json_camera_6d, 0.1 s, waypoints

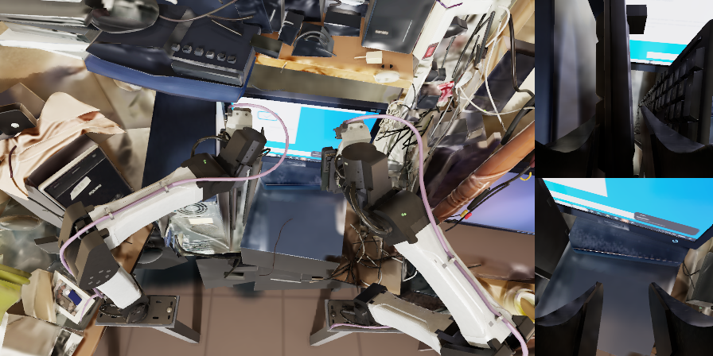R 153 -25 722, -15 -52 84, 99 -13 10, 40. L -83 -75 828, -4 -53 85, 100 5 8, 26. Camera 911, 3 -53 -85
{"right": {"position": [0.153, -0.025, 0.722], "rotation": [-0.058, -0.843, -0.534, 0.987, -0.129, 0.097], "gripper": 0.040}, "left": {"position": [-0.083, -0.075, 0.828], "rotation": [0.088, -0.845, -0.527, 0.995, 0.053, 0.082], "gripper": 0.026}}

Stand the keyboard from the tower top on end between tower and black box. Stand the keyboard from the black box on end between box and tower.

{"right": {"position": [0.153, -0.025, 0.721], "rotation": [-0.058, -0.847, -0.528, 0.987, -0.128, 0.097], "gripper": 0.041}, "left": {"position": [-0.083, -0.073, 0.829], "rotation": [0.102, -0.854, -0.511, 0.994, 0.070, 0.083], "gripper": 0.041}}
